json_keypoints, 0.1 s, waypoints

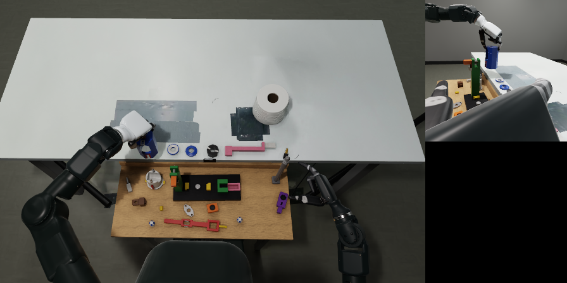R 422 -280 198, 30 95 2, 95 -30 8, 97, tips -13 46 193, -3 161 188, -19 101 133, -40 110 125, -61 122 120. L 562 223 161, -13 -22 -97, 80 -61 3, 68, tips 62 73 159, 54 172 156, 50 112 118, 72 114 107, 94 120 97. Camera 77 -37 1145, 44 2 -90, 5 -100 0
{"right": {"points": [385.9, -394.3, 195.5, 366.3, -262.2, 193.8, 477.5, -297.4, 202.8], "thumb": [-12.6, 46.4, 193.1], "index": [-3.4, 160.9, 187.6], "middle": [-18.6, 100.6, 133.4], "ring": [-40.0, 109.8, 125.4], "little": [-60.8, 122.2, 120.1]}, "left": {"points": [578.0, 249.3, 276.5, 596.9, 196.5, 161.7, 526.8, 249.9, 159.4], "thumb": [61.7, 73.4, 158.7], "index": [54.5, 172.2, 156.4], "middle": [50.3, 112.0, 117.9], "ring": [71.7, 114.1, 106.9], "little": [94.1, 119.6, 96.7]}}

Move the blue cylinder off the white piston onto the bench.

{"right": {"points": [385.2, -393.9, 195.2, 366.4, -261.8, 193.8, 477.4, -297.7, 202.7]}, "left": {"points": [598.8, 249.8, 259.1, 610.9, 204.4, 143.5, 555.6, 244.0, 142.2], "index": [54.5, 172.0, 156.5]}}
